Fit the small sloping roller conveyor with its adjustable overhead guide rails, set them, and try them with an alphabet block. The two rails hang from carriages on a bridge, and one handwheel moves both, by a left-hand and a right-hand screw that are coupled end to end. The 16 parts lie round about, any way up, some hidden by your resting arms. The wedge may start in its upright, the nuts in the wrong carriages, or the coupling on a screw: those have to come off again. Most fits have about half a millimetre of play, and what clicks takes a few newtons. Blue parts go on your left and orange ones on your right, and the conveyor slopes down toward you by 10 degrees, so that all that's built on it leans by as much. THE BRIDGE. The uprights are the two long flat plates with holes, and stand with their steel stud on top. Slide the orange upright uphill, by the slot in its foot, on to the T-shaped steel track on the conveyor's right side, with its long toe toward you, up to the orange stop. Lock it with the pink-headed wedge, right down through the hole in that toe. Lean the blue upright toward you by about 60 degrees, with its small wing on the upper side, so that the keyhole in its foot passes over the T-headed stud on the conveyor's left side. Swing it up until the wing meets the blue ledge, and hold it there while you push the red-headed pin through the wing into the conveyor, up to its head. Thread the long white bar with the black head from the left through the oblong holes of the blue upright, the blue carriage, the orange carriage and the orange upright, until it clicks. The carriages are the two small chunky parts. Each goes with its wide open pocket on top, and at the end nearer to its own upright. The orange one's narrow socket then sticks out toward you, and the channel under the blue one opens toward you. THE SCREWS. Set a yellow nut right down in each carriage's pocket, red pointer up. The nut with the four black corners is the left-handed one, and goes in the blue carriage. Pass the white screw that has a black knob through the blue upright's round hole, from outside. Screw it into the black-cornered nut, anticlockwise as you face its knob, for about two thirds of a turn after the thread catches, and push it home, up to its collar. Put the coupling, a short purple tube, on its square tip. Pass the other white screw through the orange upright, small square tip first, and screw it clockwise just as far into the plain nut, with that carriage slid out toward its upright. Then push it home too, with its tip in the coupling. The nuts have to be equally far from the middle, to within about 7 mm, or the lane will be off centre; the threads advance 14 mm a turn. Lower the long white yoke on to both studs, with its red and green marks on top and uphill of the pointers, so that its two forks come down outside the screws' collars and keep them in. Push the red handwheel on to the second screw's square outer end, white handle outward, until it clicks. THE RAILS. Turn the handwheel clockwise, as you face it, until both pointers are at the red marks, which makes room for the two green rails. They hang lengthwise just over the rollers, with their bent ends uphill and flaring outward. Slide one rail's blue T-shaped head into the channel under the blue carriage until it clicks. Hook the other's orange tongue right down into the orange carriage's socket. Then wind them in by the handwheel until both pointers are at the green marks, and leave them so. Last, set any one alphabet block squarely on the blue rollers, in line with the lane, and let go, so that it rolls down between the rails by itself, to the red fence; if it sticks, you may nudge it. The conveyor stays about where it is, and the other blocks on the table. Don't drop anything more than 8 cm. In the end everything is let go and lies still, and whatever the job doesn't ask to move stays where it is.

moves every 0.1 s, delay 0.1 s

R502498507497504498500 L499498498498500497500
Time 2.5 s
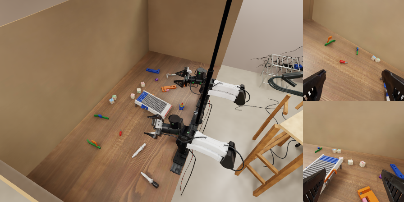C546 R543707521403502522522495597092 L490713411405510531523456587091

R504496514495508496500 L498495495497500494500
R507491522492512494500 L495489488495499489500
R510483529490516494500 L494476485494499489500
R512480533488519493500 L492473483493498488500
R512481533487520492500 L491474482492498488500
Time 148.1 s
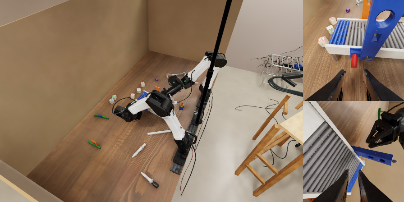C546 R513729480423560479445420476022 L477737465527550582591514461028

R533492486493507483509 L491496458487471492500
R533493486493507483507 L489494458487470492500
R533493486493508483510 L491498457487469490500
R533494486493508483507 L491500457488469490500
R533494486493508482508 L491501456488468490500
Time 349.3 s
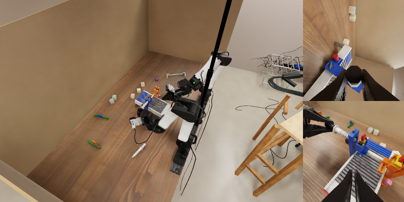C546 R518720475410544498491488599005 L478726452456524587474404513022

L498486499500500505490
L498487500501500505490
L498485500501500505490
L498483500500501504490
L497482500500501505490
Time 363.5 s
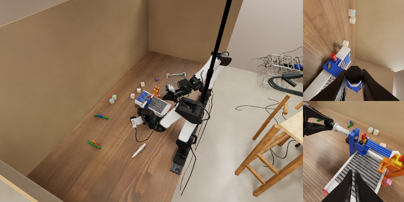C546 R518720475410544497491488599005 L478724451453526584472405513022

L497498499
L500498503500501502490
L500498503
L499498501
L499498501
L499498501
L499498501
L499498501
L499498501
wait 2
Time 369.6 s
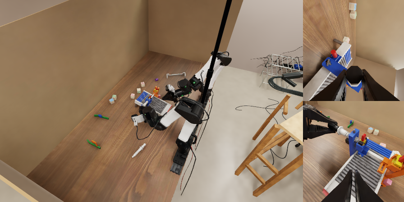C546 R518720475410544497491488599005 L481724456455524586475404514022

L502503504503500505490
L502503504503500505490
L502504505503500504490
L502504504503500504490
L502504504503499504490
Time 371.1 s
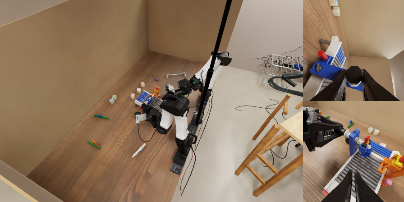C546 R518720475410544497491488599005 L484723462452504588496400502022

L500500501501500499490
hold
hold
hold
hold
L499496502500501498490
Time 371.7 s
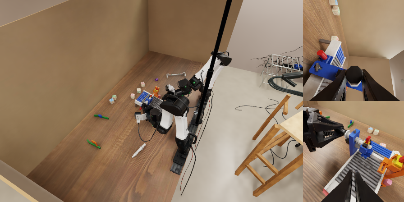C546 R518720475410544497491488599005 L484723463452504588496400502022

L497491503499501496490
L497488503497501493490
L497487503495501492490
L498487503495501491490
L498487503495501490490
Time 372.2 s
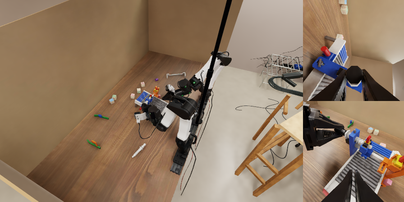C546 R518720475410544497491488599005 L485724463454520587479403511022

L498487503494502489490
L498487503494502488490
L498486503493502487490
L498486502493502485490
L497490502493501484490
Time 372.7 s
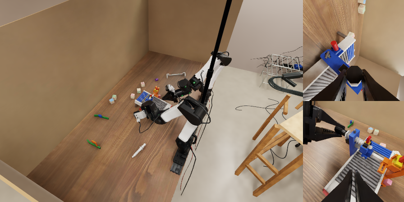C546 R518720475410544497491488599005 L485724463462541583457413523022

L497494501492501483490
L497493501496501490490
L496493502496501489490
L496495501493501484490
L496494501491501480490
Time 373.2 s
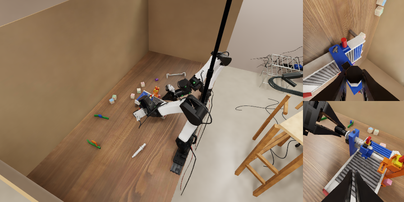C546 R518720475410544497491488599005 L486725462475561575437431535022

L496494501492501480490
L496494501492500480490
L496494501492500480490
L496494502492500480490
L496494502493500480490
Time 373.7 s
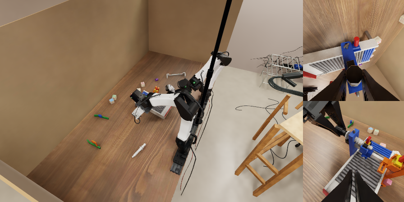C546 R518720475410544497491488599005 L487725462494577564421458544022

L496494502493500480490
L496494502493500480490
L495494503493500481490
L495494502493500481490
L495494502493500481490
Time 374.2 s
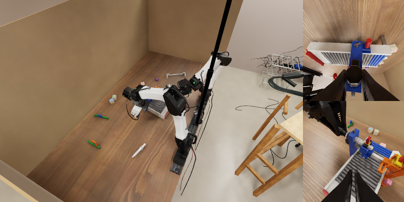C546 R518720475410544497491488599005 L488725462522585548413494549022

L496495501493500480490
L495495502494500483490
L495495502496500486490
L497497502498500492490
L499499502499500496490
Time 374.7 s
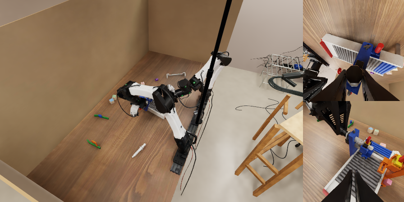C546 R518720475410544497491488599005 L488724462539583539414518549022

L500500501
L499500499
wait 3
L501500501500500499533
L503499503501501499533
L503499503501501500525
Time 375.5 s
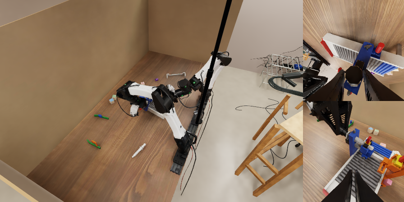C546 R518720475410544497491488599005 L489724462540583538415518549053

L503498502
L500495500503500504500
L498492497506499509500
L499490495508499515500
L500483493510499520500
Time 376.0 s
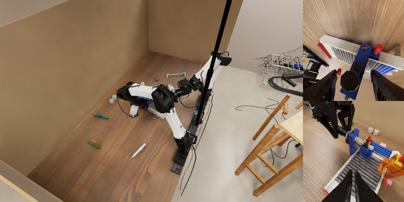C546 R518720475410544497491488599005 L488727463532584543414507550053

L500480493511500522500
L502484492510500522500
L503490491510499521500
L505492491509499521500
L505491491509499521500
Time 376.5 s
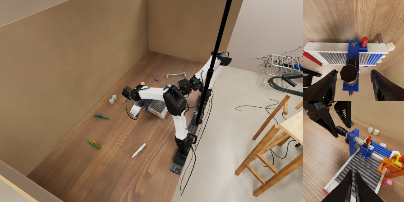C546 R518720475410544497491488599005 L486724462505581558417471547053

L504491492509499521500
L505493493509499521500
L506495493509500521500
L506496493509500521500
L505496493509500521500
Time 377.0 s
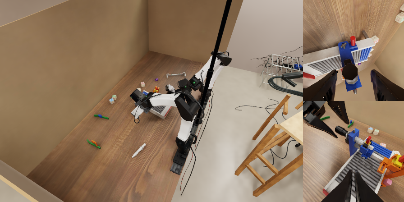C546 R518720475410544497491488599005 L486723462483570569428443540053

L505497494509500521500
L505498495509500522500
L504499495508499522500
L504499495508499522500
L503503495507499520500
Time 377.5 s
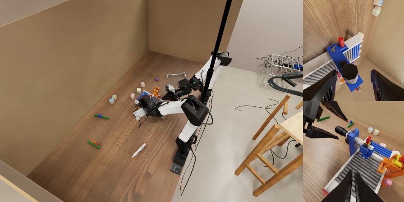C546 R518720475410544497491488599005 L485723462463547581452416526053

L503506495506499516500
L503507496503499512500
L502507497503499511500
L501508498504498513500
L501509498505498514500
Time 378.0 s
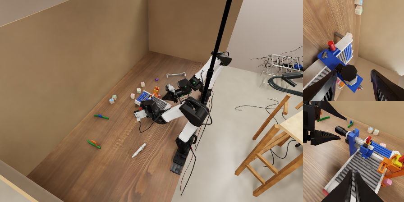C546 R518720475410544497491488599005 L485722463455529584469406516053

L501510499505498513500
L501508499503499511500
L501507499502499509500
L501505498501499506500
L501505498499499503500
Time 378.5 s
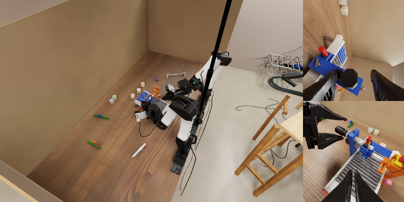C546 R518720475410544497491488599005 L484723464451514586484402507053

L502504497
L502501497499499502500
L502501497
L501501497
hold
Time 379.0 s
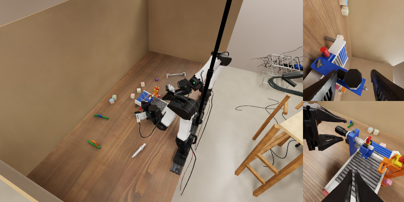C546 R518720475410544497491488599005 L484724464451515586484402508053

hold
hold
hold
hold
L500498500
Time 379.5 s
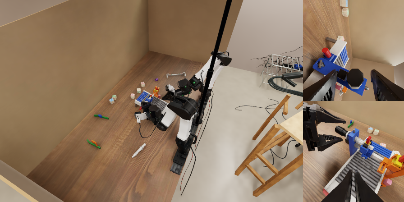C546 R518720475410544497491488599005 L484724463451515586485402509053

L501498500
hold
L500498500
L500498500
L500497500
L500498500
L500498500
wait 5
L499498498500499500488
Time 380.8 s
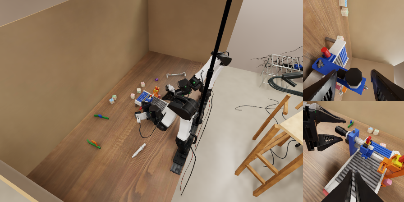C546 R518720475410544497491488599005 L484724463450515586485401508053

L498496495500498500488
L498499496499498500483
L498504498499499499489
L498506498499499499463
L498506499499499499468
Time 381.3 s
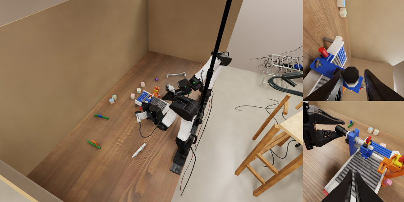C546 R518720475410544497491488599005 L485723463450515585484402508022

L497502500499500500478
L497502500499500500479
L497501500500500501479
L497501500
L497501500
L498502500
hold
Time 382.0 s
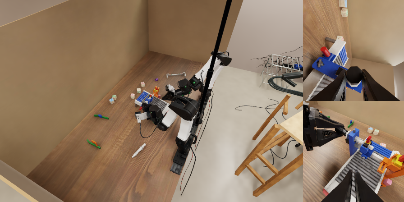C546 R518720475410544497491488599005 L484723463450515585485401508022

L497498502
L496495502
L494491503499500495490
L495489504498500491490
L496489502496500488490
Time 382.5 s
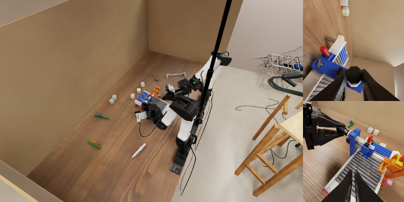C546 R518720475410544497491488599005 L484723464452520585479403512022

L497488502495500486490
L496488500494499485490
L496488500494499484490
L496491500493498482490
L496494500492498482490
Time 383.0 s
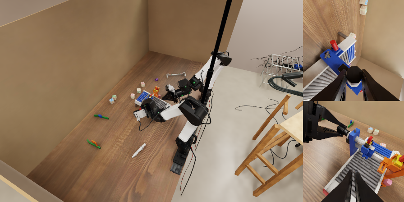C546 R518720475410544497491488599005 L485724464462545581455414526022

L496495500492498481490
L495497500492498481490
L494497502491498480490
L495498502491498479490
L496498502491498479490
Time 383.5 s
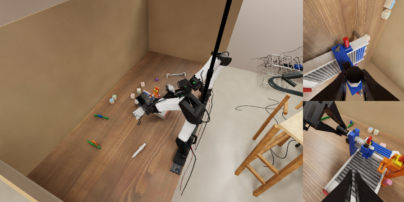C546 R518720475410544497491488599005 L486724463478567571433437539022

L496498501491498479490
L496498501490498478490
L496498502490497478490
L496499502491497479490
L496499502491497480490
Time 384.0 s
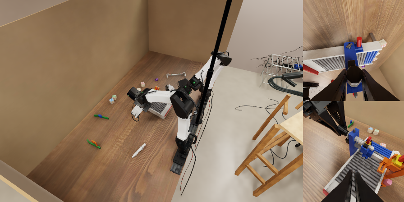C546 R518720475410544497491488599005 L487725462504583556417472548022

L497499502490498479490
L497499502490498479490
L497500502491498480490
L498500502491498480490
L497500502492498482490
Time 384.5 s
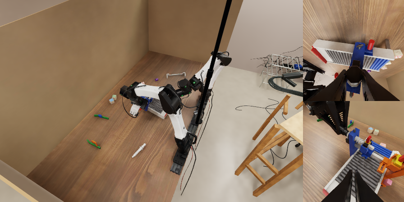C546 R518720475410544497491488599005 L487724462527587542413504550022

L497501502493498484490
L500501501495499491490
L502502500497499496490
L504502499497500498490
L504502499497499498490
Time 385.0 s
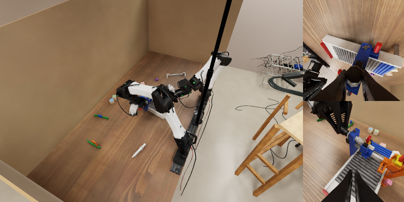C546 R518720475410544497491488599005 L488724462538585536415517550022

L503502498497499498490
L502502498497499498490
L502502498497499498490
L502502498497499498490
L502502498498499498490
L501502499
L501502499
L501502499
hold
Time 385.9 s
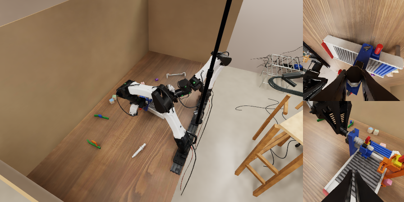C546 R518720475410544497491488599005 L488724461538585536415518549022

hold
hold
hold
L501500501500500500533
L502498502500500499533
L502498502501500500524
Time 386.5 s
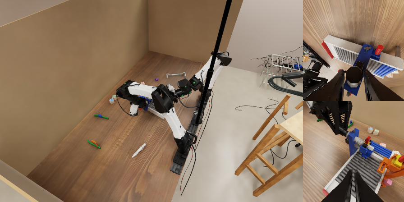C546 R518720475410544497491488599005 L488725461539585535415520548053

L502496503
L499493502505499505500
L497491501508498508500
L499488498510499514500
L500480497512499520500
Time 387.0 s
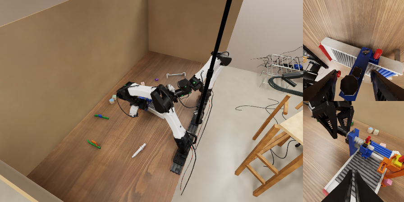C546 R518720475410544497491488599005 L487729462535586537414515548053

L501476496514500523500
L503478496513500523500
L506484496512501521500
L507487496512501521500
L507487496512501521500
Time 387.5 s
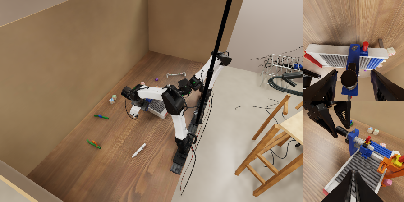C546 R518720475410544497491488599005 L485726462508585553414479547053

L508487496512501522500
L509487498512502522500
L511489499512503522500
L510490499512503522500
L510491498511502522500
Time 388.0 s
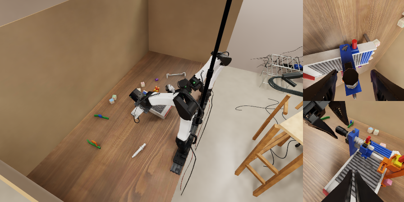C546 R518720475410544497491488599005 L485725462482571568427444540053

L509492498511502522500
L508493498511502522500
L507494497511502522500
L506495496510501522500
L506496497510501522500
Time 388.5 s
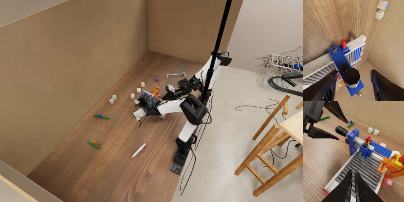C546 R518720475410544497491488599005 L485724462465553577445422529053

L506498497509501521500
L506501497507501519500
L505504498506501518500
L505505498503502512500
L506509499502502510500
